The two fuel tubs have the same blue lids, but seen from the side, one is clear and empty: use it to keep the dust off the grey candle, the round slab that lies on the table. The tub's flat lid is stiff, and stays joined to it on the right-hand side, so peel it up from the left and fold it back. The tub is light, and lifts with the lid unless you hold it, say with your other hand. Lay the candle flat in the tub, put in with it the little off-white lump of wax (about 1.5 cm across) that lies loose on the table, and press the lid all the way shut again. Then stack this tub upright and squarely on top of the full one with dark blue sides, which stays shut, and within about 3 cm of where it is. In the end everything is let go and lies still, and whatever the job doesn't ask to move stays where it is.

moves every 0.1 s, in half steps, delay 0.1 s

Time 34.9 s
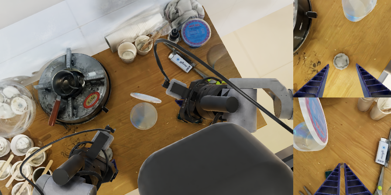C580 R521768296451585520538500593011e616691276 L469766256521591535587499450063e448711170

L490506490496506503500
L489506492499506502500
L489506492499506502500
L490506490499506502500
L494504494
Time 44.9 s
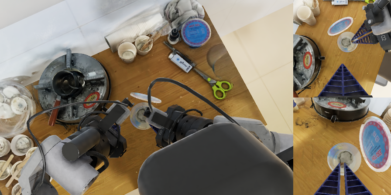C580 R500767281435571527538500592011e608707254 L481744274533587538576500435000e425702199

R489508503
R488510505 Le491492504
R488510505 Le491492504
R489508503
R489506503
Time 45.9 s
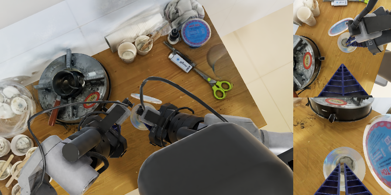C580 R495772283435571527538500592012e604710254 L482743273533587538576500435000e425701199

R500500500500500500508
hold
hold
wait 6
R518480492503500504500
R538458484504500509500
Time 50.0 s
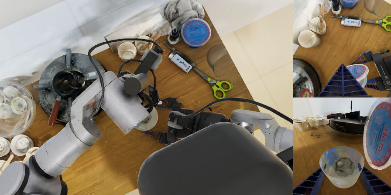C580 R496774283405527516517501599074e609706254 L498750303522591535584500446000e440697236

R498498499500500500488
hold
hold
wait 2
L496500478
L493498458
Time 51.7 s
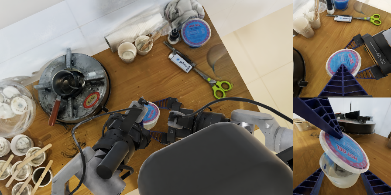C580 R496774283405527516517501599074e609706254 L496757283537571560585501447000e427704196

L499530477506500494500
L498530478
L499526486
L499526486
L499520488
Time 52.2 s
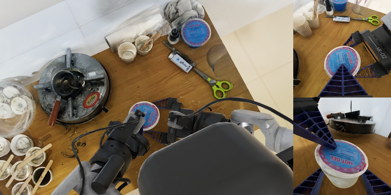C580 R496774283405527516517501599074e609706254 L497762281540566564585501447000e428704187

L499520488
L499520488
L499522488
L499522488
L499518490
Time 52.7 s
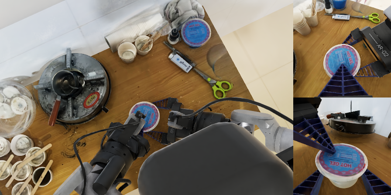C580 R496774283405527516517501599074e609706254 L497764280540566564585501447000e429704186

L499512490
L499510490
L498510492
L498510492
L498510492
L499508493
L499508493
L499508493
L499508493
L499508493
L499508493
L498508495
L498508495
L499508493
L499508493
L494484485
L487462477
L476464464502500496500
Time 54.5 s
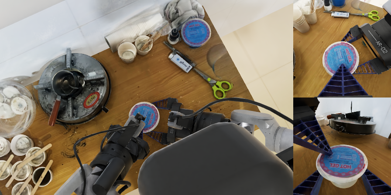C580 R495773283405526516517501599074e609706254 L496764277539568563585500447000e428703184

R505508498 L474472461507500495500
R505510498 L475486459
R504508497 L489486483
R504506497 L490486490505500498500
R502502496 L487486486506500497500
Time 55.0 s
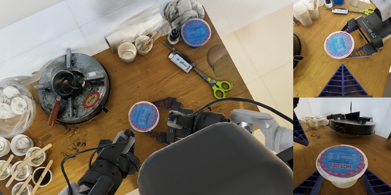C580 R495773283405526516517501599074e609706254 L490761268540566564585500447000e423695175

L486490483
L490488490
L492488493
L493490496505500498500
L495490497
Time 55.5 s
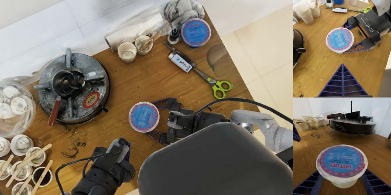C580 R495773283405527516517501599074e609706254 L488760263541565564585499447000e421691170

L493492496
L491490495
L494488499
L498490504
L501490507
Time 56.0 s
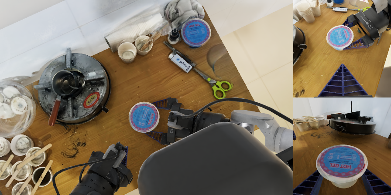C580 R495773283405527516517501599074e609706254 L486760261541564565585499447000e421688168

L502490508
L502490508
L502490508
L502492505
L500496504
hold
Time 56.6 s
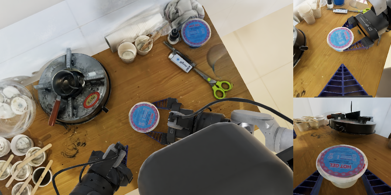C580 R495773283405527516517501599074e610706254 L486759262541563565585500447000e421688168

hold
hold
R512460516
R527422530
R535430544501506503490
R540460549501512503490
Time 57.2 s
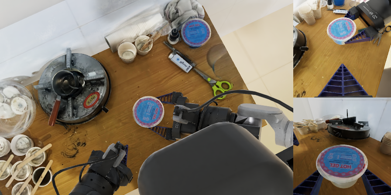C580 R499765287405527517518500598074e615701256 L486759262541563566585500447000e421688168

R547478553499516502490
R547482555499516502490
R547486555500514500490
R549488556500514500490
R528490533502510501490
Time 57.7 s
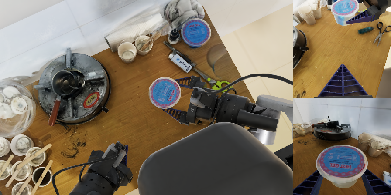C580 R511760300408527528530501595074e622695254 L486759262541563566585500447000e421688168

R529492534500510500490
R539490546499512502490
R550488559502514501490
R531494535500508500490
R531494535500510500490
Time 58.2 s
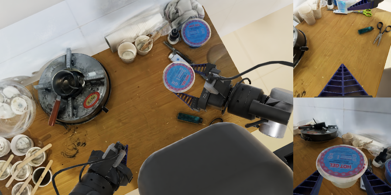C580 R520758310411526537539500592074e624692253 L486759262541563566585500447000e421688168

R541490547500512500490
R551488557500514500490
R531492535500510500490
R526496537500510500490
R533494552499514502490
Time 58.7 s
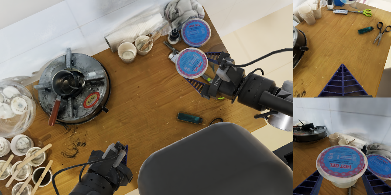C580 R529756320415527545547500588074e626690253 L486759262541563566585500447000e421688168

R542490566502516501490
R525494571502512501490
R512500570500510500490
R504500564500506500490
R504502548500504500490
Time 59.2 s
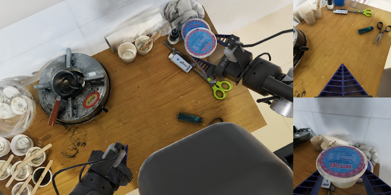C580 R535755334420527554556500583074e625690256 L486759262541563566585500447000e421688168

R500504538502504501490
R497506530
R495506527
R497504523500502500490
R497504519
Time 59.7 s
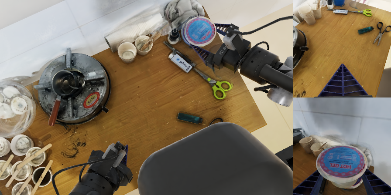C580 R536757344421527556558500582074e622692262 L486759262541563566585500447000e421688168

R499504515499504502490
R499502515
R497500514
R497500514
R498502512
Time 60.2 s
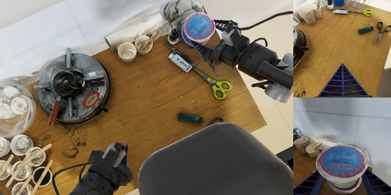C580 R535758347422527557559500581074e620693264 L486759262541563566585500447000e421688168

R498500508
R498498504
hold
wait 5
R499504502
R499510502
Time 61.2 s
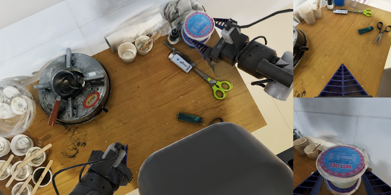C580 R535758349422526557559500580074e620694265 L486759262541563566585500447000e421688168

R498514499
R498510499
R500508500
R500510500
R500508500501500498527
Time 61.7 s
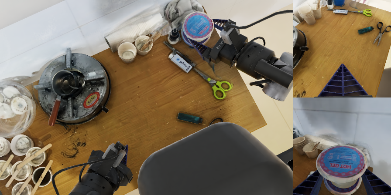C580 R535761349422526557560501580074e618695265 L486759262541563566585500447000e421688168

R500504500501500498527
R501502498500500500519
hold
hold
hold
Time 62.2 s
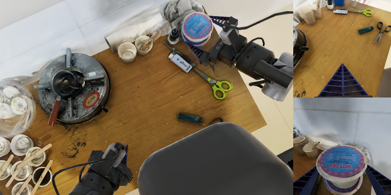C580 R535761349422526557559501580099e618696265 L486759262541563566585500447000e421688168

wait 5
R523500483
R545498467
R558492461
R551486464
R536488472
R527486480
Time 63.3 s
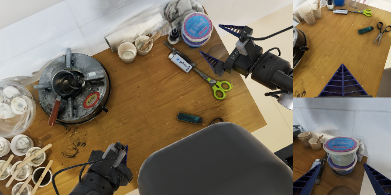C580 R546760341422526557560501580099e624691259 L486759262541563566585500447000e421688168

R523482483
R522484485
R516486488
R512488491
R508488493
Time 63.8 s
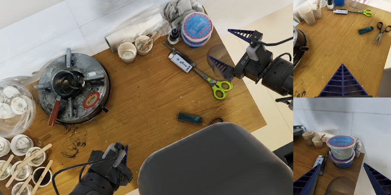C580 R551758337423526557560501580099e628687255 L486759262541563566585500447000e421688168

R508490493
R507490495
R507492495
R507492495
R505492496
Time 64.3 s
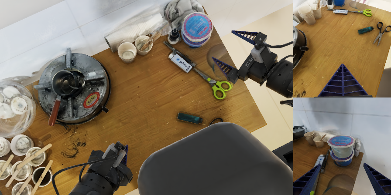C580 R553756335422526557560501580099e629685253 L486759262541563566585500447000e421688168

R501494498
R500496500
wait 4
L500500500500500500540
L500500500500500500540
L500500500500500500540
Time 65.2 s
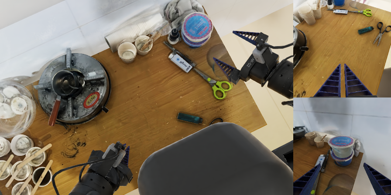C580 R554755335422526557560501580099e630684253 L486759262541563566585500447010e421688168

L500500500500500500540
L500500500500500500540
L500500500500500500540
L500500500500500500527
L500500500500500500513
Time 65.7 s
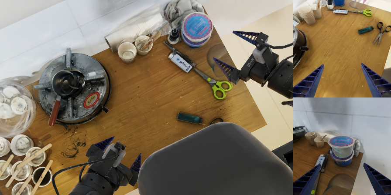C580 R554755335422526557560501580099e630684253 L486759262541563566585500447092e421688168

hold
hold
hold
hold
hold
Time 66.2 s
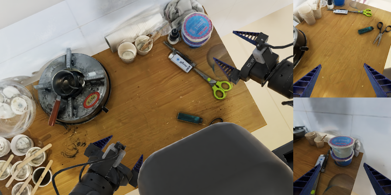C580 R554755335422526557560501580099e630684253 L486759262541563566585500447100e421688168

hold
hold
hold
hold
hold
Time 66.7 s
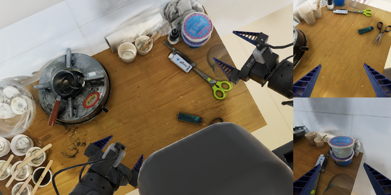C580 R554755335422526557560501580099e630684253 L486759262541563566585500447100e421688168

hold
hold
hold
hold
hold
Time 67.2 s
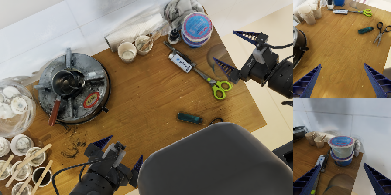C580 R554755335422526557560501580099e630684253 L486759262541563566585500447100e421688168

done
